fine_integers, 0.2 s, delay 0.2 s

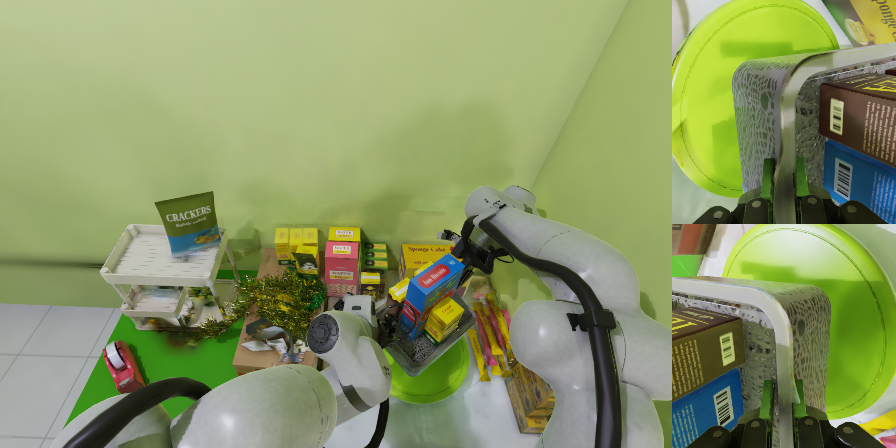R 533 -247 223, -38 46 -80, 50 -62 -60, 16. L 386 -71 226, 38 -46 -80, 51 -61 60, 16. Camera -44 60 1073, 70 1 -71, 3 -100 1
53301,-24712,22281,-23745,-8453,2848,1572,38579,-7104,22588,23688,8595,2839,1632

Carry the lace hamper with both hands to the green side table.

52191,-22157,24872,-23992,-7565,2509,41,38741,-3541,25208,23914,7711,2592,23
